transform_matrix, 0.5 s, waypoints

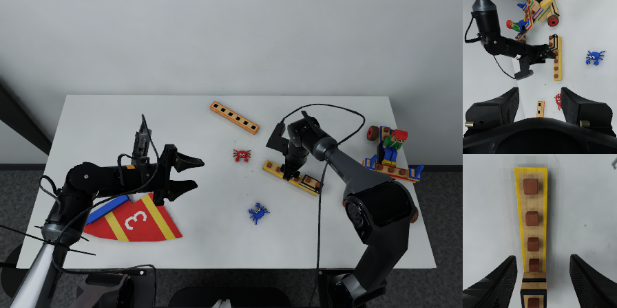R 339 -183 58, -3 -7 -100, 89 -46 1, 53. L 230 92 282, 29 -81 -52, -58 28 -77, 53. Camera -4 14 884, 42 -1 -91, 1 -100 1
right matrix: 0.462 0.886 -0.030 0.339 0.883 -0.463 -0.074 -0.183 -0.080 0.008 -0.997 0.058; gripper: 0.053
left matrix: -0.763 -0.577 0.291 0.230 -0.521 0.282 -0.805 0.092 0.382 -0.766 -0.516 0.282; gripper: 0.053

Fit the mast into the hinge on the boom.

right matrix: 0.408 0.880 0.243 0.474 0.740 -0.474 0.478 -0.048 0.535 -0.015 -0.844 0.066
left matrix: -0.764 -0.577 0.290 0.230 -0.520 0.284 -0.805 0.092 0.382 -0.766 -0.517 0.282; gripper: 0.052
